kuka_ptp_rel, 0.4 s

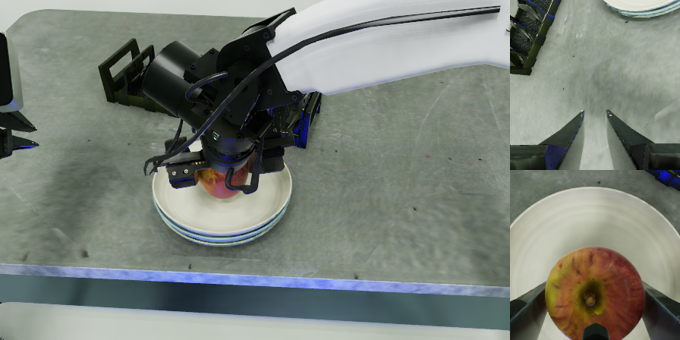R joints 65 108 77 -37 22 43, 246 56 78, 47 13 -87, 29 -96 1, 68. L joints 8 39 38 -53 17 81, 208 281 156, 58 -21 -78, -80 -28 -53, 16. Camera -150 2 474, 71 2 -70, 5 -100 2

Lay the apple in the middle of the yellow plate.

R: PTP_REL {A1 0.00, A2 0.53, A3 -0.92, A4 1.38, A5 -0.02, A6 0.01}
R: GRIP(26.5)
L: GRIP(17.1)
